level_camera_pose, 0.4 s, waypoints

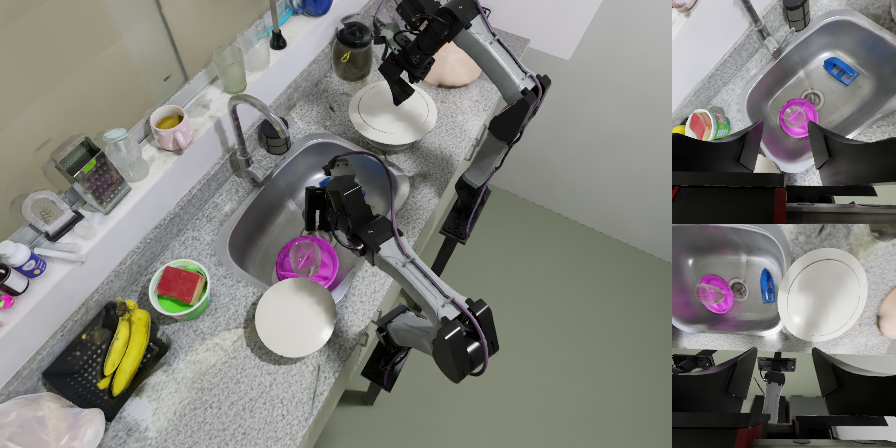R 174 764 850, -41 89 21, 49 1 87, 87. L -38 862 543, -44 52 73, 90 29 34, 70. Camera 1223, 0 86 51, 100 0 0
R543691463459589521549501587087 L491715386456552573590529534070

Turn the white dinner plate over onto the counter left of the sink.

L495715405468521592581556515050
